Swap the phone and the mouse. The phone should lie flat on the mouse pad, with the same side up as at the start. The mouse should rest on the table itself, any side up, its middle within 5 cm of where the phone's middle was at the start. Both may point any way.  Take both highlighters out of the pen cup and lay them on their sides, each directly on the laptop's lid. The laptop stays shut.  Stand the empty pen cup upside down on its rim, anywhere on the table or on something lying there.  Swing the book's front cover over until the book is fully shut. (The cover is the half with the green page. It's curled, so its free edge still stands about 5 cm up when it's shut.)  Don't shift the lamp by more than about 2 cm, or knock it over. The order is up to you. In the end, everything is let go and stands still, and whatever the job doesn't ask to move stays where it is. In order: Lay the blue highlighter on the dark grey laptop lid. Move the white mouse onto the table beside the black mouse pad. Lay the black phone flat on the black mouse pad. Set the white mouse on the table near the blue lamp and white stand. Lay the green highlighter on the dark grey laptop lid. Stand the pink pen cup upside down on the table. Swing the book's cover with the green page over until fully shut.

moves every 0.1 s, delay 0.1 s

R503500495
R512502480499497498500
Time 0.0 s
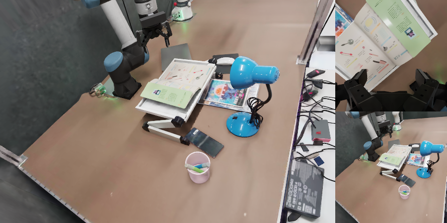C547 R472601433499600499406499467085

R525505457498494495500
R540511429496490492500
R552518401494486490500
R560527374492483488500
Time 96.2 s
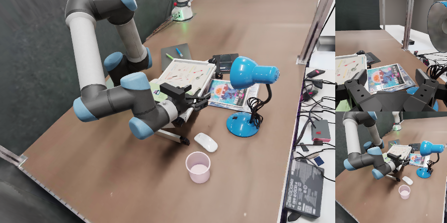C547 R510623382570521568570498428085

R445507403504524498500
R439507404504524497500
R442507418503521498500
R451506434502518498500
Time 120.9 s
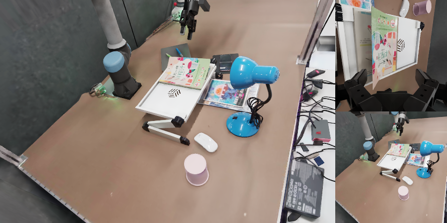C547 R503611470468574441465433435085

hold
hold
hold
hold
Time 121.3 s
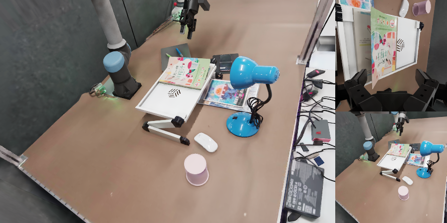C547 R503610470468574441465433435085

hold
hold
hold
hold
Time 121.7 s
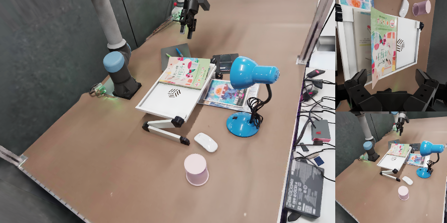C547 R503610470468574441465433435085

hold
hold
hold
hold
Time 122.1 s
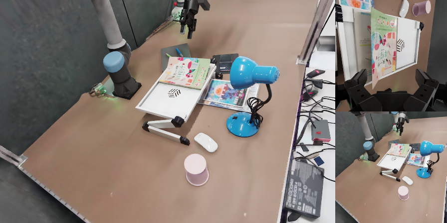C547 R503610470468574441465433435085

hold
hold
hold
hold
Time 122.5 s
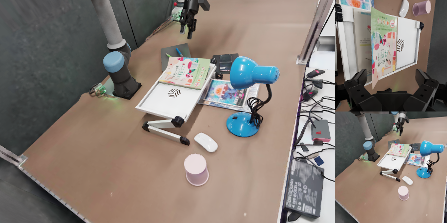C547 R503610470468574441465433435085

done
